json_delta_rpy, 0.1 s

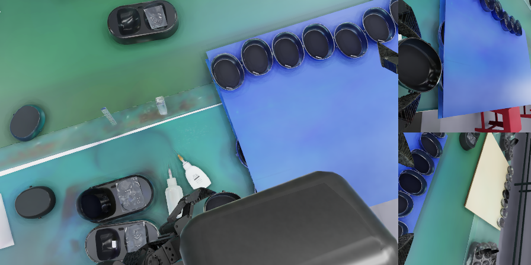R 378 -441 228, 76 31 -58, 37 -93 -1, 95. L 127 -10 86, 20 -76 -62, -98 -14 -14, 78. Camera 147 43 1168, 15 -5 -99, -31 -95 0

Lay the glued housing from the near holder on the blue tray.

{"left": {"position": {"x": -1.0, "y": -14.8, "z": -1.2}, "rotation": {"roll": -2.0, "pitch": 0.3, "yaw": -0.1}, "grip": 0.39}}
